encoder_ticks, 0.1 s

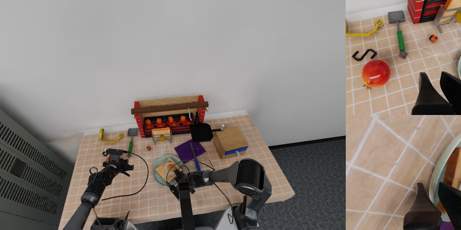R joints 61 100 -39 -35 17 -34, 186 -25 21, 30 26 -92, 71 58 40, 25. L joints -5 60 -30 -15 22 19, 273 249 155, 66 -16 -74, -24 -97 -1, 23. Camera -121 14 939, 65 -4 -76, -10 -99 -3
2741,3191,1600,1649,2243,1660,25,1987,2736,1712,1878,2297,2263,23

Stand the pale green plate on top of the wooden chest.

2740,3191,1600,1649,2243,1660,21,1987,2736,1712,1878,2297,2263,24
